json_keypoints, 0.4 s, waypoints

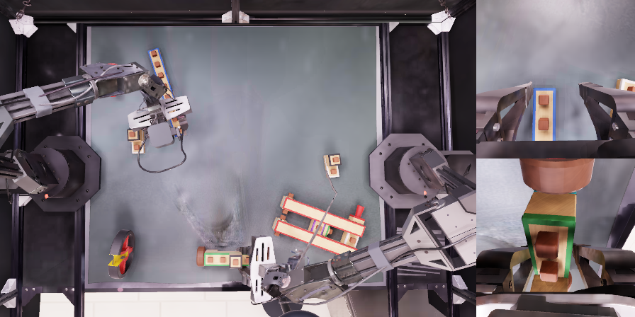R -228 -12 44, 1 43 -90, -100 2 0, 36. L 99 166 45, -45 -13 -88, -31 95 2, 54. Camera 0 -1 846, 4 -1 -100, -1 -100 1
{"right": {"points": [-228.9, -64.0, 152.7, -199.9, -12.8, 44.4, -255.9, -11.6, 44.5]}, "left": {"points": [153.0, 181.6, 150.8, 88.0, 201.0, 45.3, 110.8, 131.0, 44.0]}}

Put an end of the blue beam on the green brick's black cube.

{"right": {"points": [-232.8, -118.4, 162.8, -204.9, -65.4, 55.2, -260.4, -64.5, 55.5]}, "left": {"points": [175.5, 177.9, 139.2, 111.6, 196.6, 32.9, 134.4, 126.6, 32.3]}}
